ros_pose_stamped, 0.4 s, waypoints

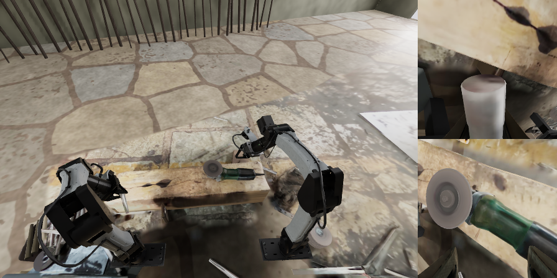R 363 -148 330, 13 57 -81, 42 -77 -47, 54. L 221 400 255, 9 -44 -89, 56 -72 41, 21. Camera -102 43 1002, 65 -4 -76, -4 -100 2
right_pose: {position: {x: 0.3635, y: -0.1481, z: 0.3305}, orientation: {x: -0.933, y: -0.189, z: -0.124, w: 0.280}}
right_gripper: {position: 0.0541}
left_pose: {position: {x: 0.2215, y: 0.3999, z: 0.2554}, orientation: {x: 0.926, y: 0.299, z: -0.024, w: 0.229}}
left_gripper: {position: 0.0212}

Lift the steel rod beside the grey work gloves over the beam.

right_pose: {position: {x: 0.3806, y: -0.2141, z: 0.2855}, orientation: {x: -0.948, y: -0.220, z: -0.047, w: 0.228}}
right_gripper: {position: 0.0552}
left_pose: {position: {x: 0.1980, y: 0.4661, z: 0.2419}, orientation: {x: 0.909, y: 0.368, z: -0.063, w: 0.184}}
left_gripper: {position: 0.0000}
